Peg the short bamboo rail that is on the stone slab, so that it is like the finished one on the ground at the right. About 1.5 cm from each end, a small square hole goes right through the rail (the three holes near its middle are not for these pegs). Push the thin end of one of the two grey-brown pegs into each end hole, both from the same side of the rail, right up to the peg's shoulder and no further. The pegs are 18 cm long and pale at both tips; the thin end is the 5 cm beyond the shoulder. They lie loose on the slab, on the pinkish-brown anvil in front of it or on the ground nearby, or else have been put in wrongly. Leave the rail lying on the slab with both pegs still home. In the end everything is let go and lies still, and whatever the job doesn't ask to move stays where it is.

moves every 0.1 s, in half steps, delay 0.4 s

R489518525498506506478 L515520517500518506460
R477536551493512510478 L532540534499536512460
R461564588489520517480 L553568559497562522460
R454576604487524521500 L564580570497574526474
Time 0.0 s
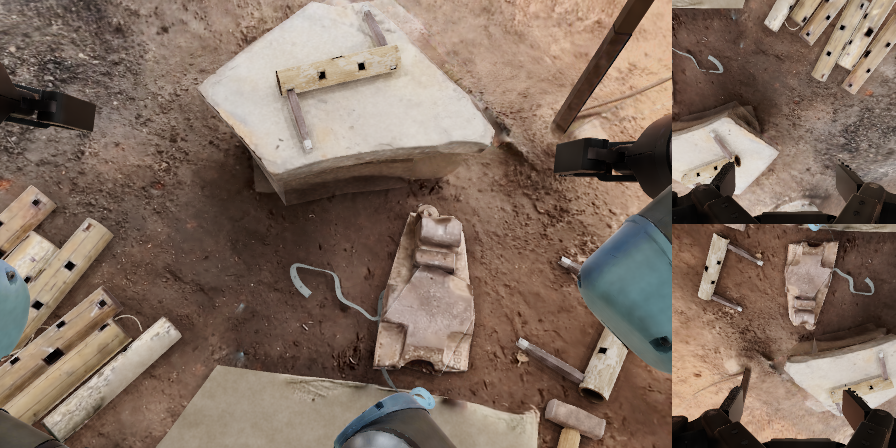C564 R574622327505589546401500510087 L428622342503589546401497513088

R449586615485528525500 L570592578494584530489
R449584615485528525500 L570592576496584528500
R449582617485528523500 L570592576496584528500
R449582617485528523500 L572592576496584528500
R449580617485528523500 L572592576496584530500
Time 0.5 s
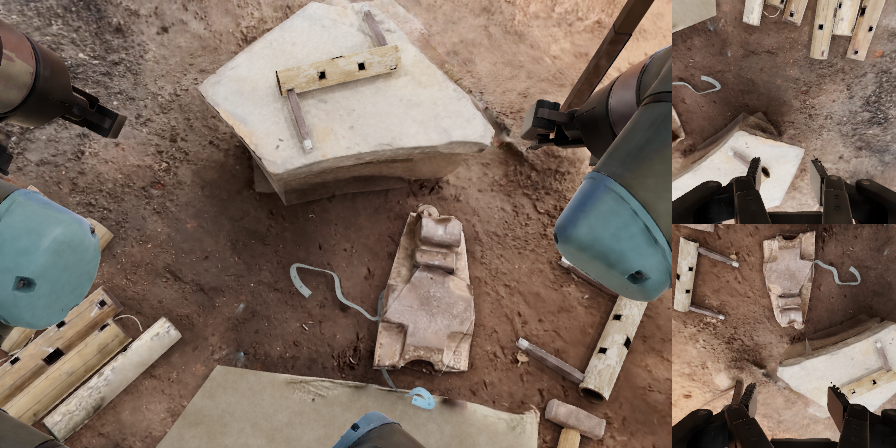C564 R566635345499592538404489525065 L440636354509591541418483555045

R449580617487528525500 L572588578496584528500
R447582617487526525500 L572588578496582528500
R447582617487526525500 L572588578496582528500
R447582617485528523500 L572590578496584530500
R447582617485528523500 L570590578496584528500
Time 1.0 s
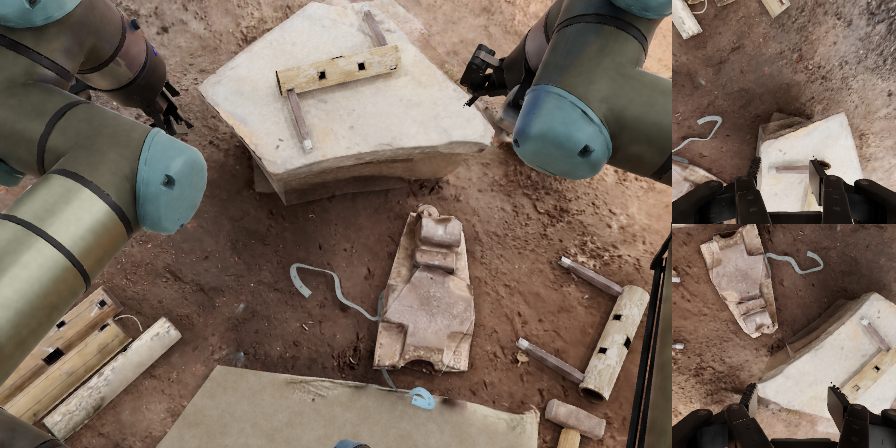C564 R555654372489595528416476548065 L455657372512594531475473593045

R447582617485528523500 L572590578496584528500
R449582617487526525500 L572590578496584528500
R447582617487528525500 L572590578496584530500
R447582617485528525500 L570590578496584530500
R447582619485528523500 L562582570497576526500
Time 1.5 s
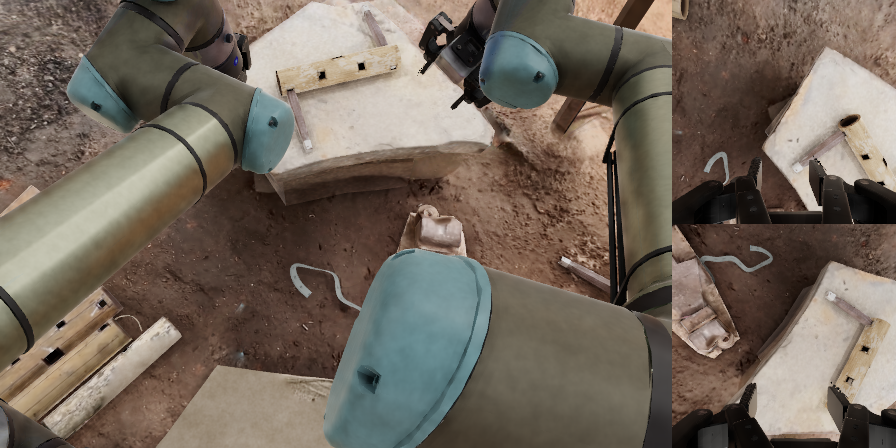C564 R543672398476595521433468567065 L471678389508598521543478588045

R449582617485528523500 L557574563497568524500
R452576605487524521500 L541556546497550518500
R457568596489522521500 L534542536497538514500
R468552572491516516500 L515520517500518506500
R475540555493514512500 L508510508500508502500
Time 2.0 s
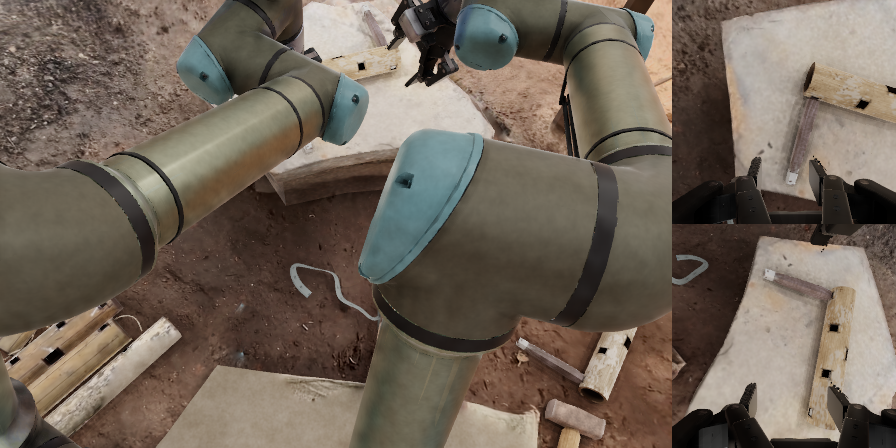C564 R531691425462591517456466583065 L486697406498599516589494545045

R487518525496506506500 L500502500
R493508510
hold
hold
hold
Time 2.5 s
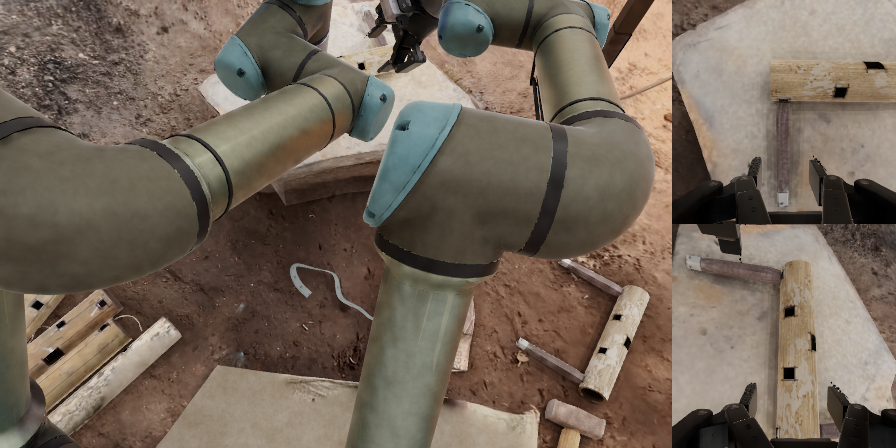C564 R524702441454587517472468590065 L490702410495599516595500530045

R496512506 L500510502
R489522509498500500500 L498522504
R485528511 L498530506
R485524509 L496532506
R487524509498500498500 L496528506
R487520509 L496526504
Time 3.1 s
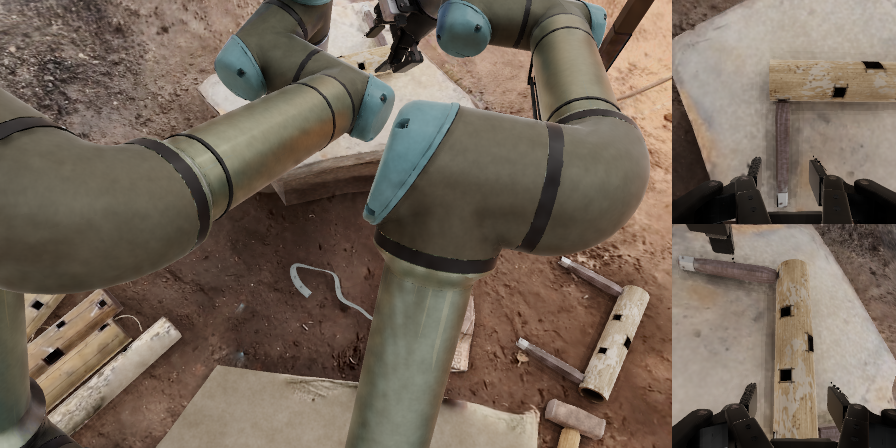C564 R524704441454587516471468590065 L490703411495599516595500530045

R488520507 L496522504
R490518505498500500500 L498522504
R492514506 L498518504498500500500
R494512504 L498516502
R494512502 L498514502
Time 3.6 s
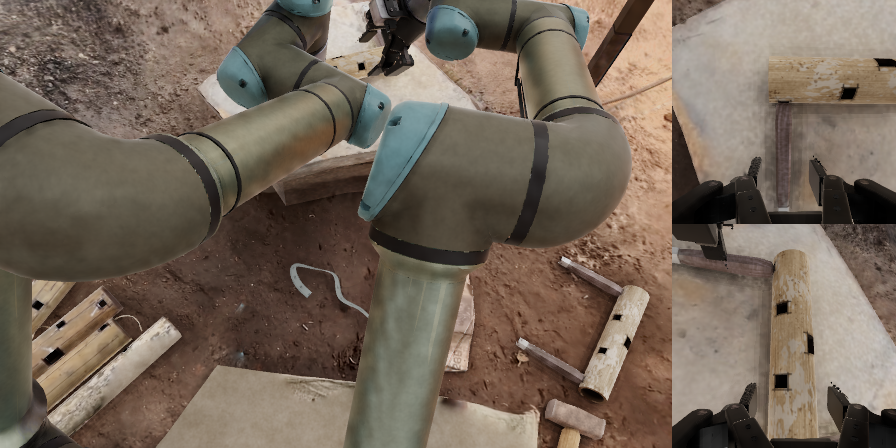C564 R521709443454588515471470591065 L489709412495599516595500530045

R494514504 L498514502
R494514502 L498516500
R494512502 L498514500
R494508502 L498512500
R494510500 L500510502
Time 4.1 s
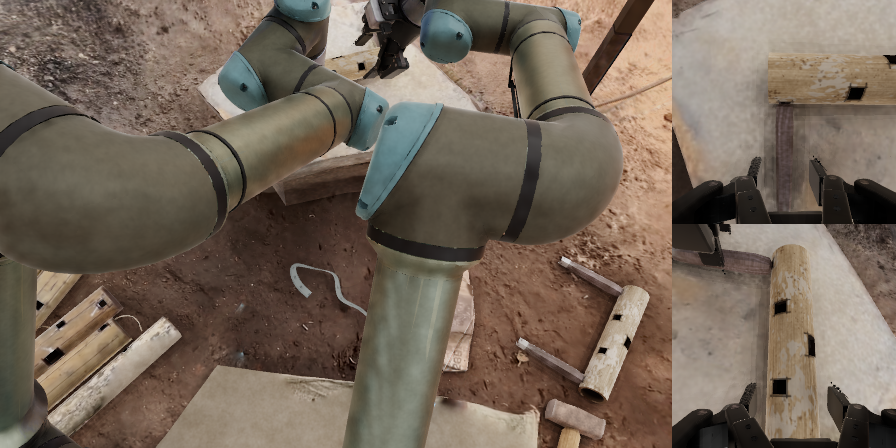C564 R519712444454588514471470591065 L489713413495599515595500530045

R496510500 L500510502
R496508502 L500510502
R496510500 L500508502
R496508500 L498506500
R498506502 L498506500
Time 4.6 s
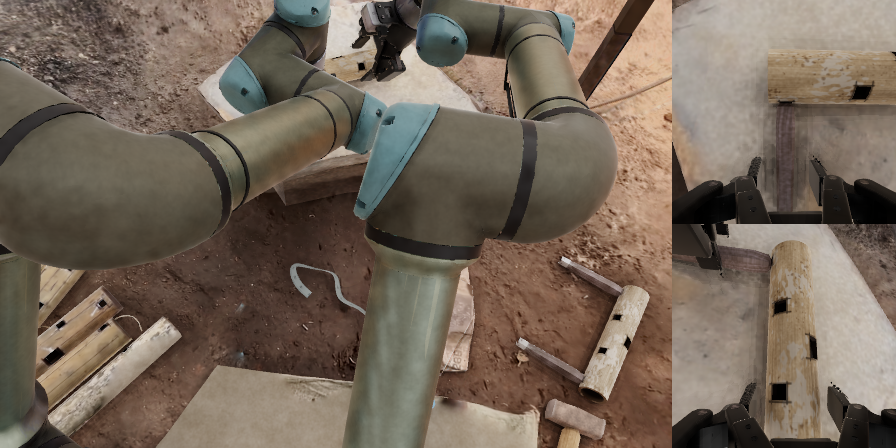C564 R518713444454588514471470591065 L489715413495599515595500530045

R496508500 L498506500
R498506500 L500506502
R498504502 L500508500
R498506500 L500508500
R496508500 L500506500
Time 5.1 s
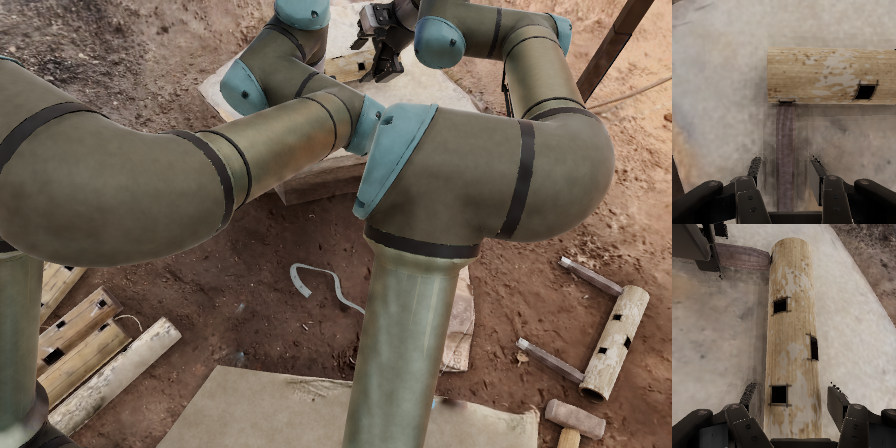C564 R517715445454588514471470591065 L489716413495599515595500530045

R496506500 L498508500
R496508500 L498508500
R496508500 L498508500
R498506500 L500506500
hold
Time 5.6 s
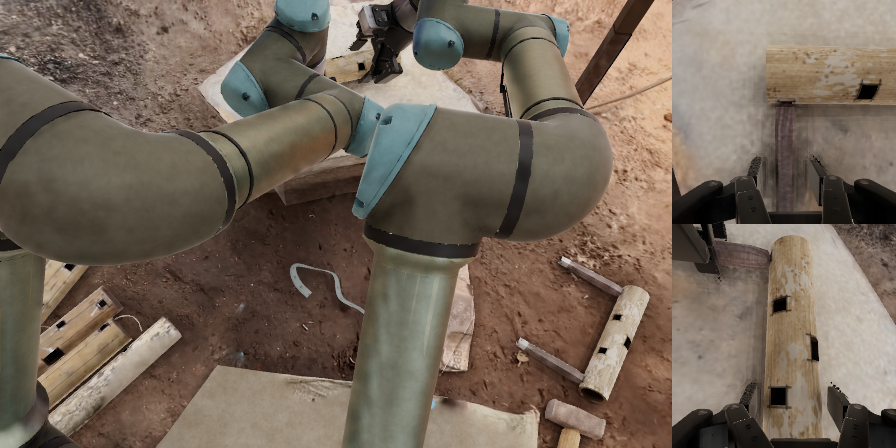C564 R517716445454588514471470591065 L489717413495599515595500530045

hold
hold
hold
hold
hold
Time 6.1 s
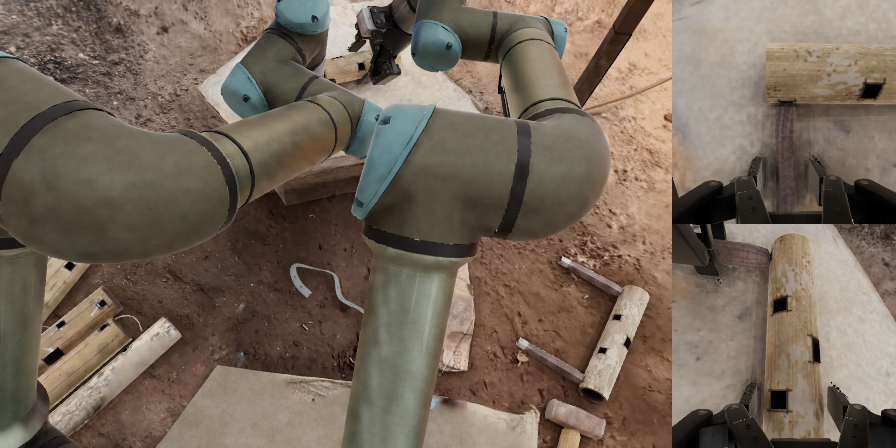C564 R516717445454588514471470591065 L489718413495599515595500530045

R500500500500500500460 L500500500500500500460
R500500500500500500460 L500500500500500500460
R500500500500500500460 L500500500500500500460
R500500500500500500460 L500500500500500500471
R500500500500500500460 L498500500500500500484
R500500500500500500460 L498500500500500500485
L500500500500500500485
hold
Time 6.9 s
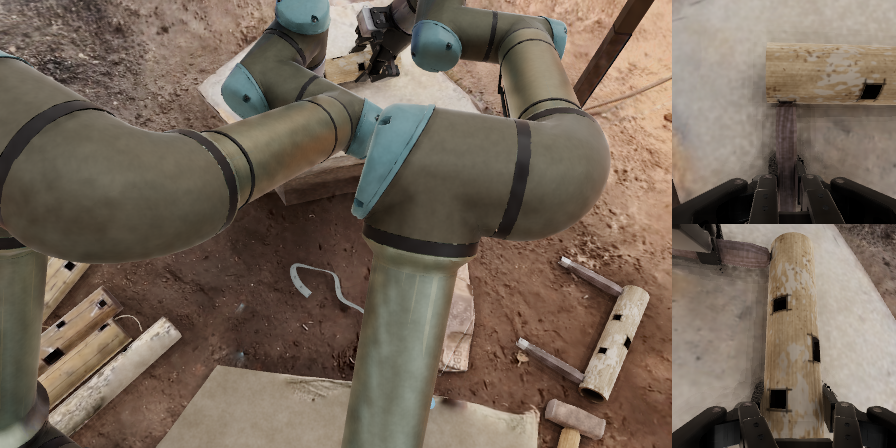C564 R516717445454588514471470591050 L489718413495599515595500530016

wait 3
R500498500 L505498484
R500496500 L510498469
R500494500 L515498453
R500492500 L516496457
R500488500 L516496457
R500486502 L516494457
R500484502 L517496455
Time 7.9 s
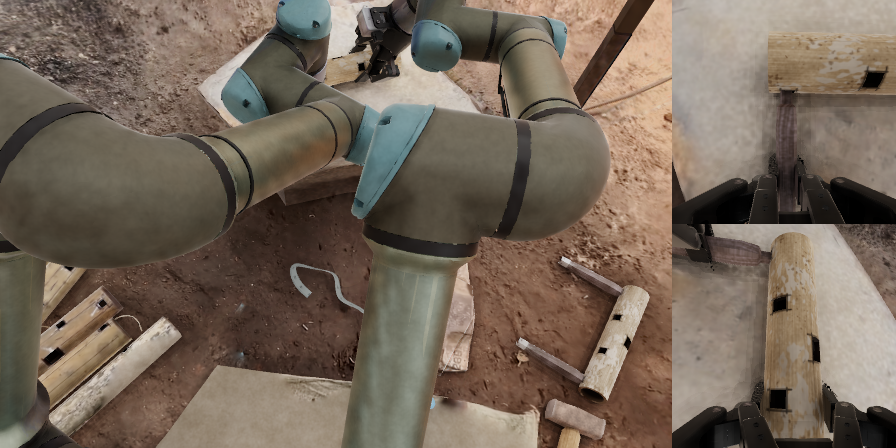C564 R516717445454588514471471591050 L490719409495599515595500530016

R500486502 L516494457
R500488502 L498472468500510500490
R500490502 L479446481500522500490
R500492502 L437452478498554502490
R500492500 L408476471496576504490
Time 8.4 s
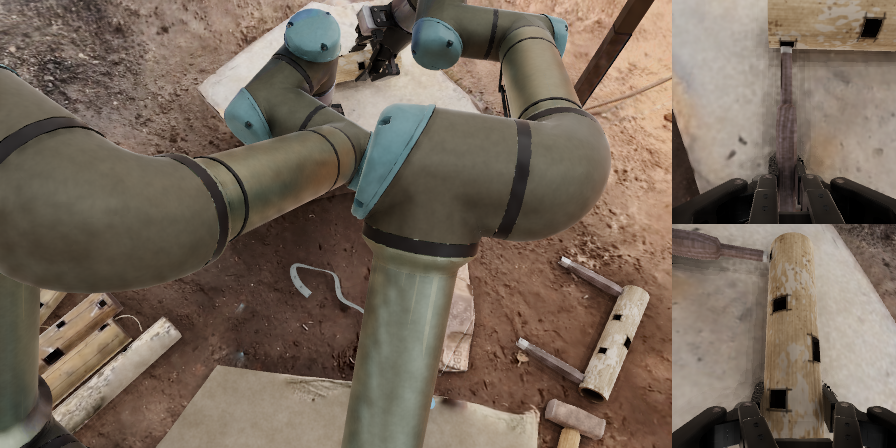C564 R516715445454588514471471591050 L493718399495599515595500530016

R500470500 L388494464496594506490
R500450500 L390492466496594506490
R498430496500484500490 L399494476496594506490
R499422490500470500490 L409494487496592504490
R497446480502442502490 L429494510496592504490
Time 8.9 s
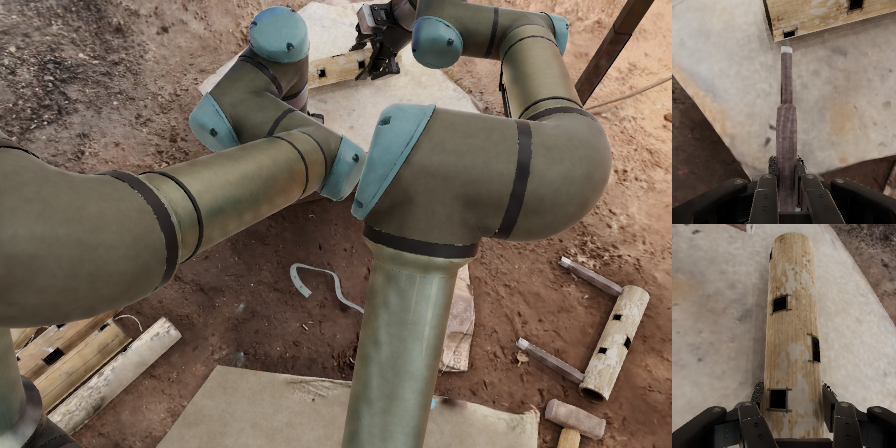C564 R516714445454588514471470591050 L479711393499599514599503488016

R498478472502426502490 L441494523496592504490
R500506470502412502490 L461494546496594506490
R500512468500414502490 L473496559496594506490
R497540476500436502490 L495496582496594506490
R499568484500460502490 L507496597496592506490
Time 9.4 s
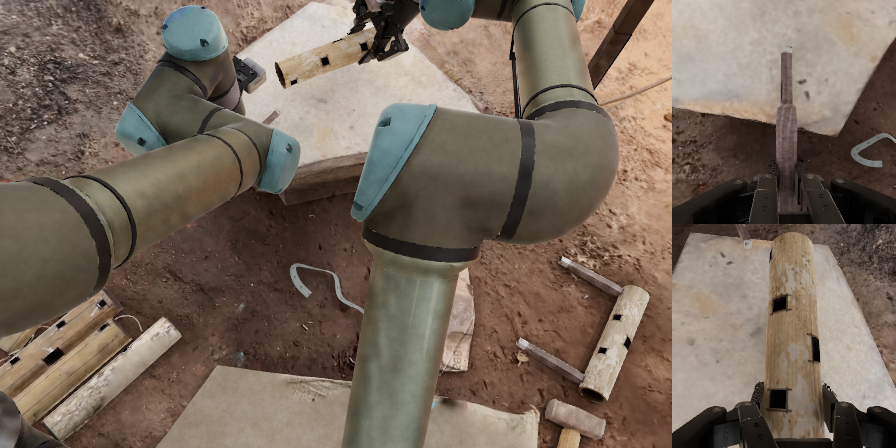C564 R516701441452588500445470578050 L460710392504599509565505424016

R500580492500484500490 L520496609496592504490
R500566498500494500490 L522496613496592504490
R500544500 L531510596496582504490
R500530498 L536520576496572506490
R500514498 L536530536498542504490
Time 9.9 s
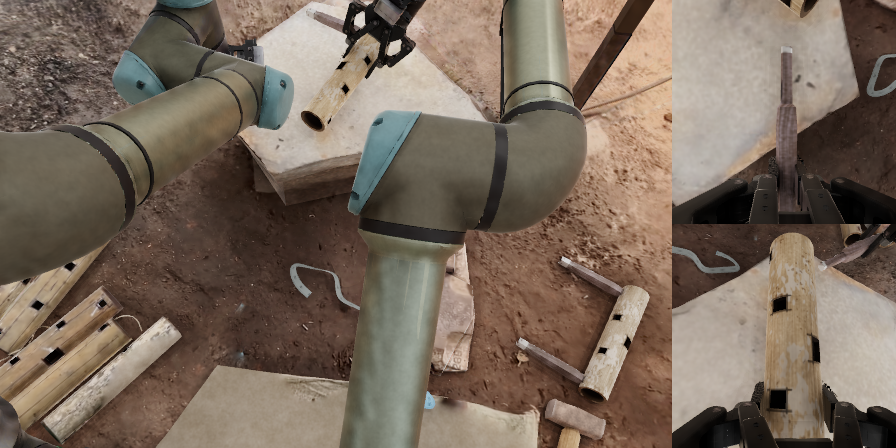C564 R516710437456587479417469546050 L458709410504600503497503400016

R500510498 L533530510498522502490
L520522493
R500504500 L510510497
R500504498
R500504498
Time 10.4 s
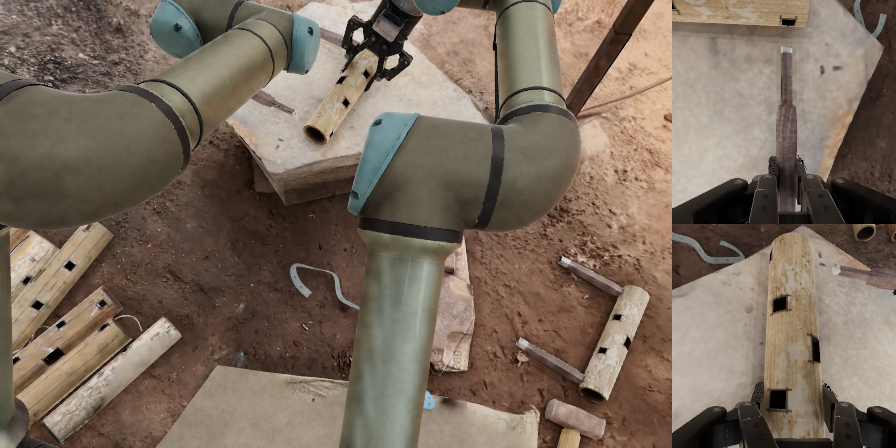C564 R516716437456587479417469546050 L465713424501600499452500412016

hold
hold
hold
L506498494
L511498489
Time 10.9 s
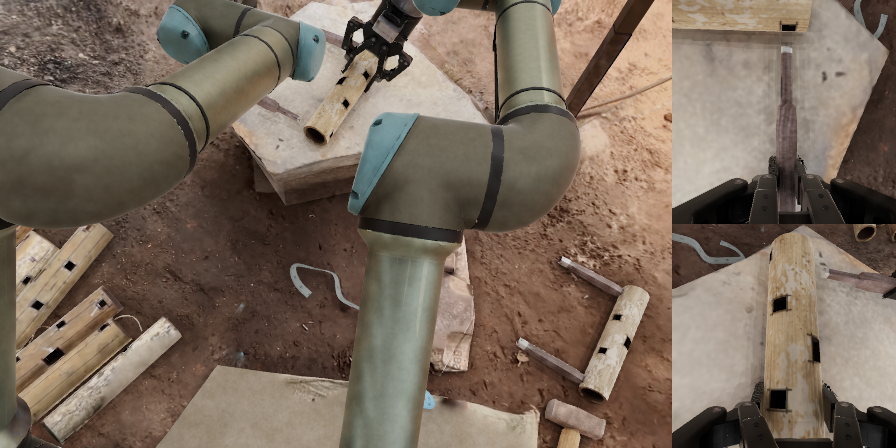C564 R516716436456587479417469546050 L466715424501600499451499413016

L515498487
L515496491
L514496493
L515496491
L519498489
L521498489
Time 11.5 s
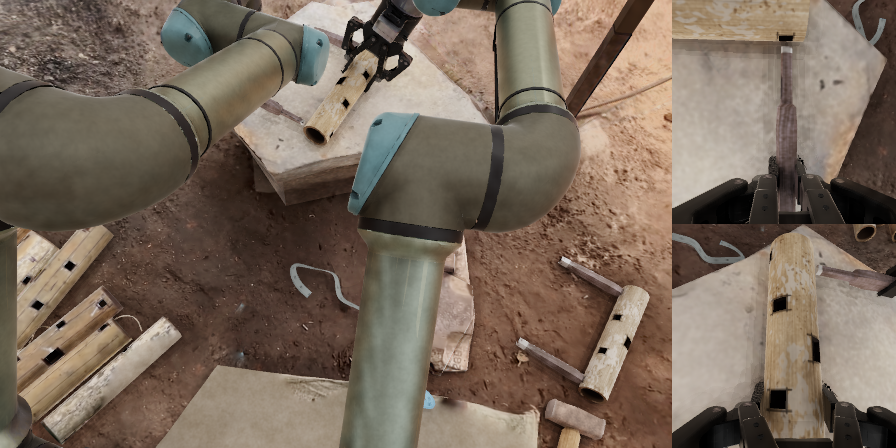C564 R516716437456587479417469546050 L468715422501600498451499413016

L519498489
L517496491
L515498491
L514498493
L512498493
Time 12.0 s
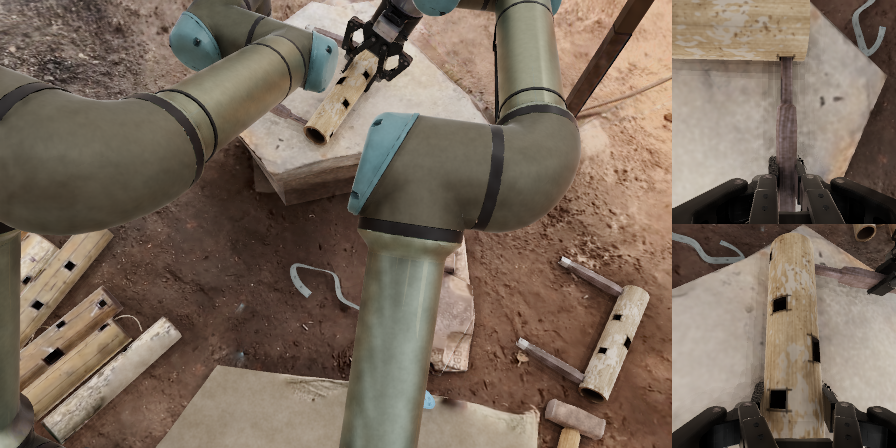C564 R516716437456587479417469546050 L472715420501600498451499413016

L512496493
L510496493
L510498495
L508498494
L508498496
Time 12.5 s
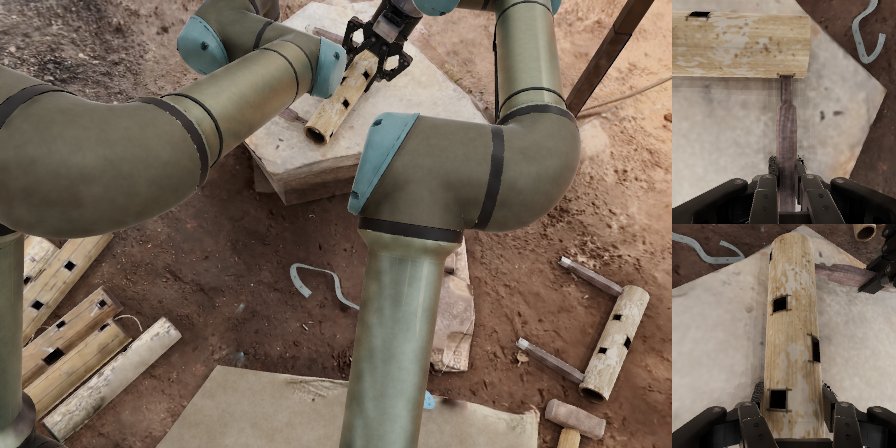C564 R516716437456587479417469546050 L475715418501600498451499413016

L506498494
L506498496
L506498496
L506496498
L504496498
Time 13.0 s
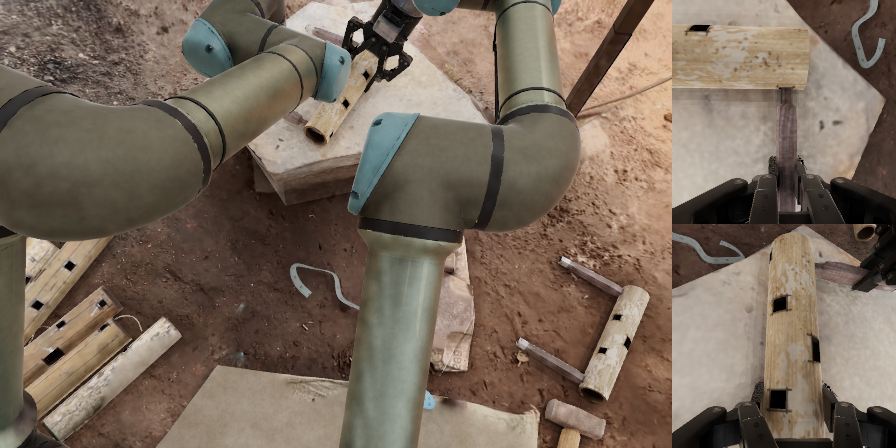C564 R516716437456587479417469546050 L477715417501600498451499413016

L504496498
L504498496
L504498496
L504498496
L504496498
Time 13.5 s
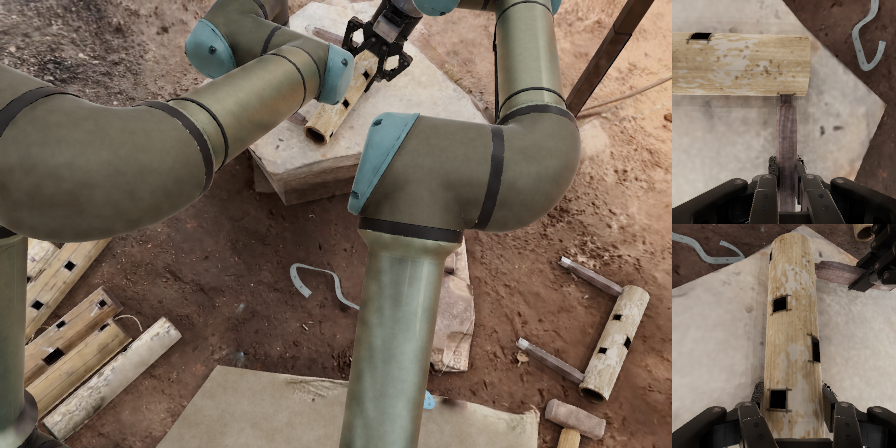C564 R516716437456587479417469546050 L478715417501600499451499413016

L504498496
L504498496
L506498496
L504496498
L502496498
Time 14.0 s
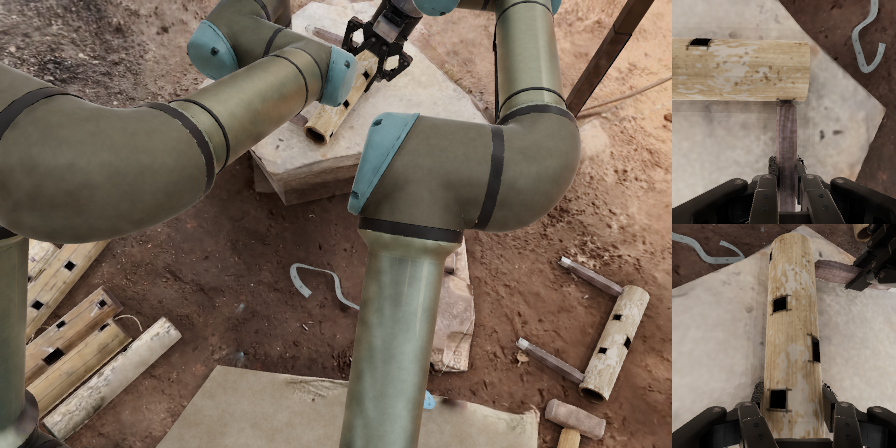C564 R516716437456587479417469546050 L479715416501600498451499413016

hold
hold
hold
hold
hold
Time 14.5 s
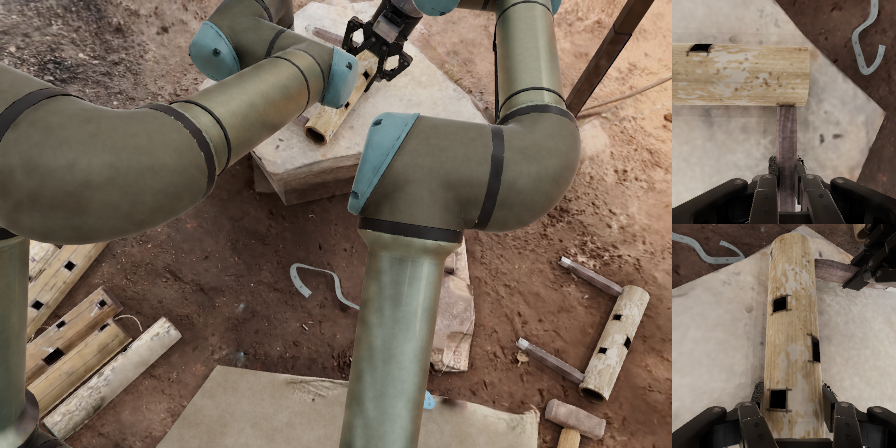C564 R516716437456587479417469546050 L480714415501600499451499413016

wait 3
R500500500500500500527 L500500500500500500540
R500500500500500500527 L500500500500500500540
R500500500500500500527 L500500500500500500540
R500500500500500500520 L500500500500500500534
R500502500500500500506 L500500500500500500522
L500500500500500500510
hold
hold
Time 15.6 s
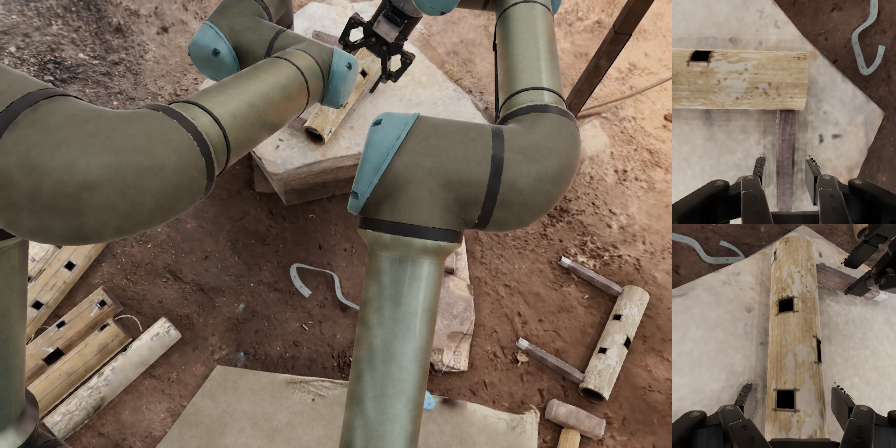C564 R516716437456587479417469546077 L480714415501600499451499413050

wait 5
R508484504 L500482500
R516468507 L500464502
R526438507 L498432496
R528428502 L499412490
R523416489 L497404478
R513410479 L498408472
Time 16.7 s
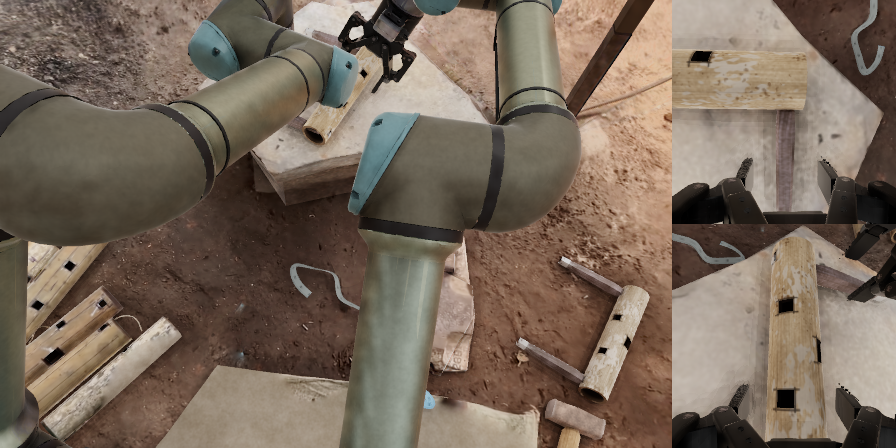C564 R517713437456587480417469546077 L480712415501600499451499413060

R505428476 L495430474
R503446480 L497448478
R503474490 L499476488
R502488494 L498490494
hold
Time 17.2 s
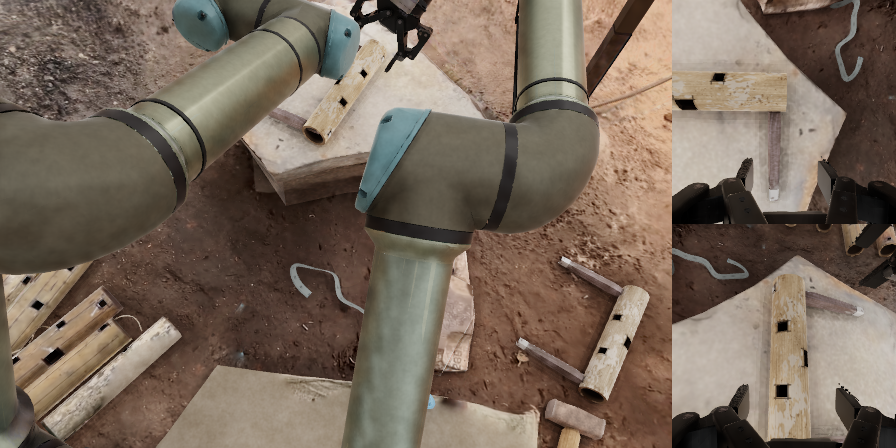C564 R521696435455587479417469546077 L480692411501600499451500413060

hold
hold
hold
hold
hold
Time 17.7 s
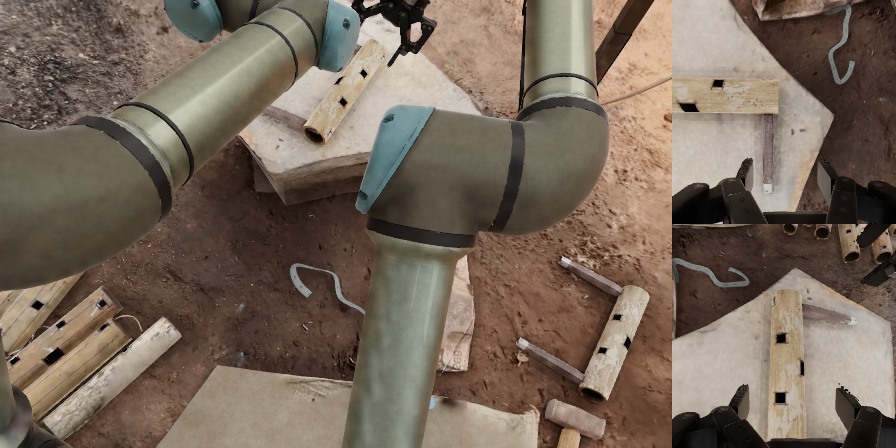C564 R521693433455587479417469546077 L480689410501600499451500413060

hold
hold
hold
hold
hold
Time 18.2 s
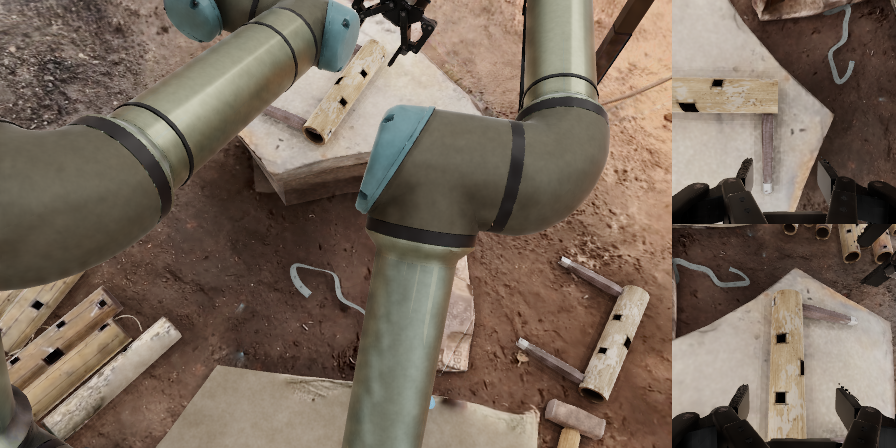C564 R521693433456587479417469546077 L479689409501600499451500413060

hold
hold
hold
hold
hold
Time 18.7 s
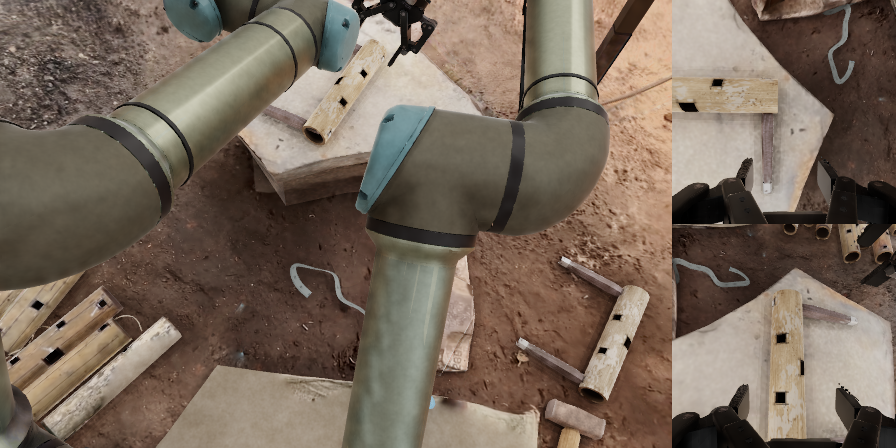C564 R521693433456587479417469546077 L479689409501600499451500413060

done
